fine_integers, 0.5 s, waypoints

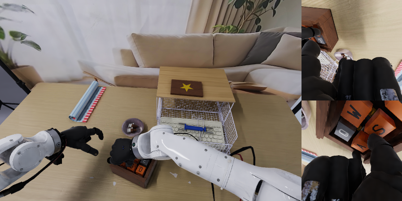R 382 97 74, -19 10 -98, -41 -91 -2, 32, tips -2 -123 209, 9 -161 201, -20 -127 106, -7 -125 94, 13 -116 90. L 417 205 126, -19 -67 -72, 97 0 -25, 58, tips -35 118 210, -15 190 209, -19 130 106, -5 129 94, 12 123 88. Camera 93 -24 719, 70 1 -72, 1 -100 -1
38243,9720,7388,-29957,6404,3247,3205,-195,-12349,20872,894,-16122,20107,-2028,-12735,10626,-656,-12515,9445,1347,-11603,8980,41680,20530,12604,17661,19567,-9577,5835,-3451,11828,21014,-1464,19047,20902,-1919,13003,10550,-459,12864,9416,1196,12274,8766

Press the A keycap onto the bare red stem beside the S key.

37970,9943,8913,-28974,7373,4540,0,1955,-14401,19421,1494,-13860,18528,-2030,-12736,10625,-666,-12528,9438,1347,-11603,8980,41675,20552,12607,17662,19573,-9566,5974,-3415,11841,21014,-1457,19039,20901,-1919,13003,10550,-459,12864,9416,1196,12274,8766
